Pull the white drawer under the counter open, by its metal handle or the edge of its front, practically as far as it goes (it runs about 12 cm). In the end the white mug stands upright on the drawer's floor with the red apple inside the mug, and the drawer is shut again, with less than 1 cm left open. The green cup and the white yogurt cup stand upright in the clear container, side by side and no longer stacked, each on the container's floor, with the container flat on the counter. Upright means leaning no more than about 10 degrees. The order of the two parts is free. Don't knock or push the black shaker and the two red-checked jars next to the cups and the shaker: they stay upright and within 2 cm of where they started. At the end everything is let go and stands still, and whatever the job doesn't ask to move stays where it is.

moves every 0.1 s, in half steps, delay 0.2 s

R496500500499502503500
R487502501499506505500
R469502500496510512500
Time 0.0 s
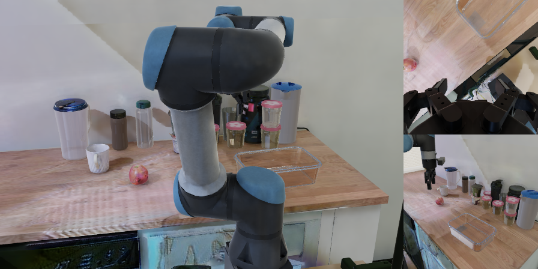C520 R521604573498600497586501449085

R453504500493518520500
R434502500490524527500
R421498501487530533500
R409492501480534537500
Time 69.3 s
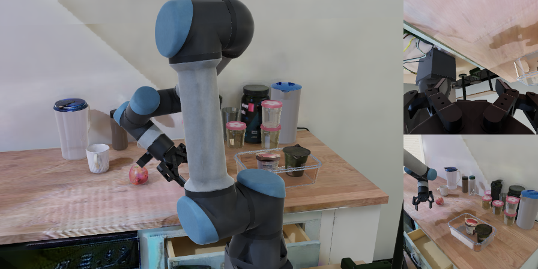C520 R492655565564572475546490588085

R361520626516490570500
R370504622518484561500
R386492613520482556500
R404484600519482547500
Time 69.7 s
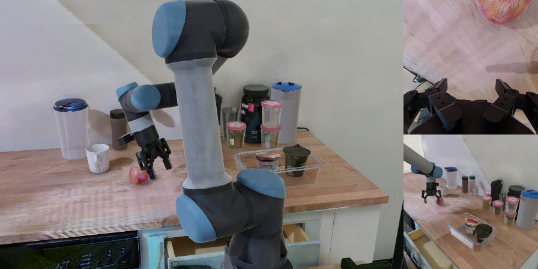C520 R466659587527595486543501590085

R423482581515484537500
R444484559514488527500
R466490537508492516500
R486498515504498507500
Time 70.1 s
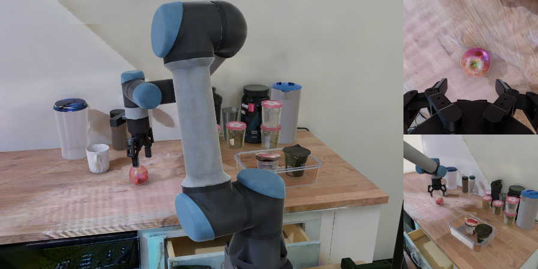C520 R451655603503600498533501594085

R496504505
R500506500
R501506497
R501504497
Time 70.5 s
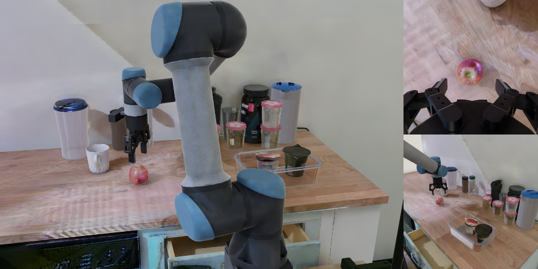C520 R449654605500600500532500595085

R499504498
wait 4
R499512498
R497520499
R497528499
R497528499
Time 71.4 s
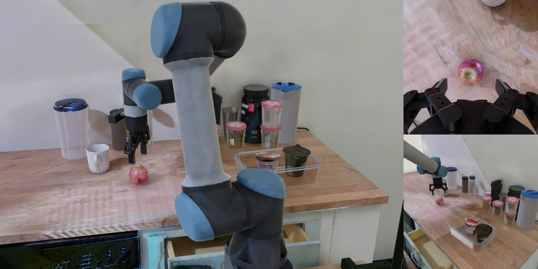C520 R449656605500600500532500595085

R499530498
R499530498
R499530498
R499532498
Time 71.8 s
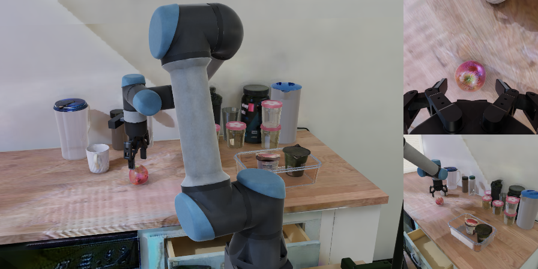C520 R449661605500600500532500595085

R501530497
R501530497
R501524497
R501522497
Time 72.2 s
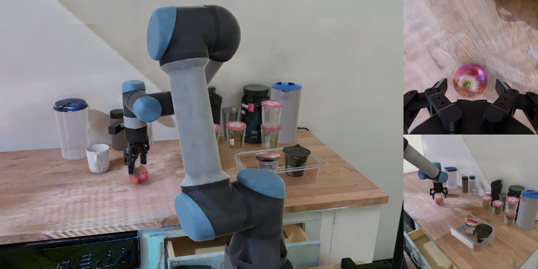C520 R448666605500600500532500595085

R501514497
R501508497
R500502500500500500460
R502502499500500500460
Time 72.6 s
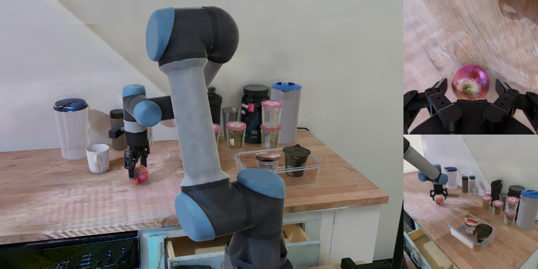C520 R448668605500600500532500595085

R501502497500500500460
R502502499500500500460
R501498497499500498460
R500498500500500500460
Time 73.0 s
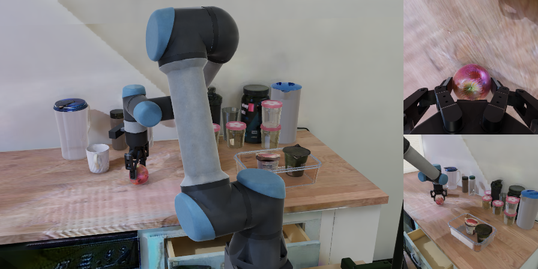C520 R448668605500600500532500595065

R502498499500500500460
hold
hold
hold
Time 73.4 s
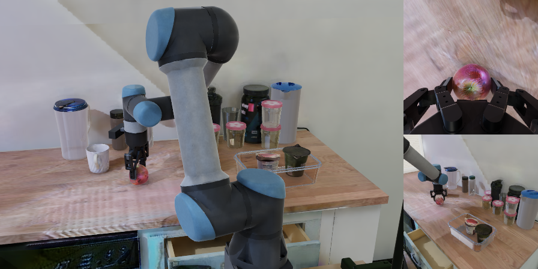C520 R448669604500600500532500595065

hold
R501488502
R501478502
R501468502
R501464502
R499464503
R499464505
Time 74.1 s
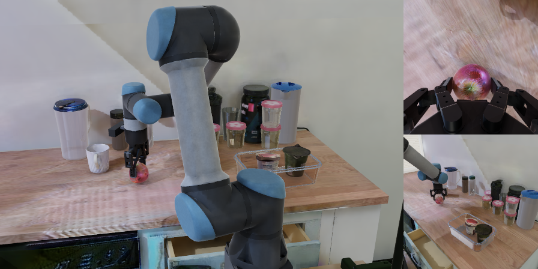C520 R449665604500600500532500595065

R499462505
R499460505
R500460504
R499462505
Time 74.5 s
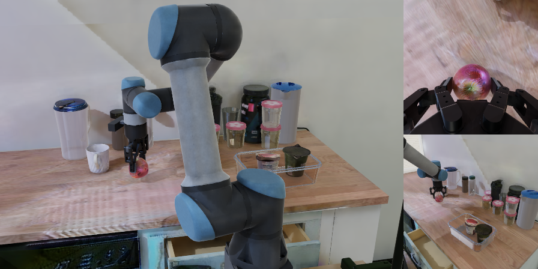C520 R449661604500600499532500595065

R499472505
R499482505
R499490505
R499490505
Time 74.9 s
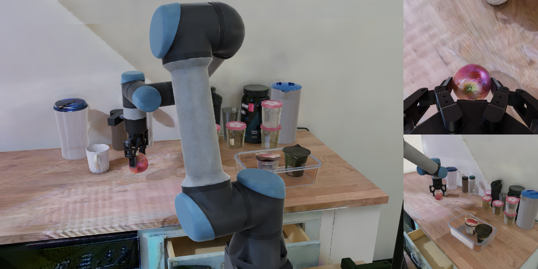C520 R449657604500600499532500595065

R499492503
R501496502
hold
hold
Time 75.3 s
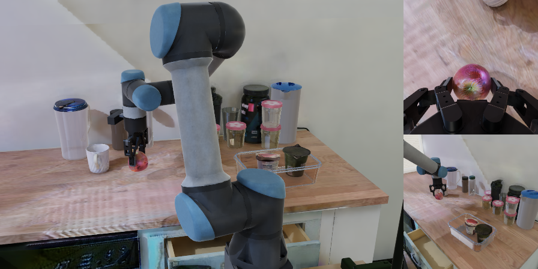C520 R448656605500600500532500595065

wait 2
R494496506500496500490
R479490520500484500490
R456478540499468498490
R433472556497452499490
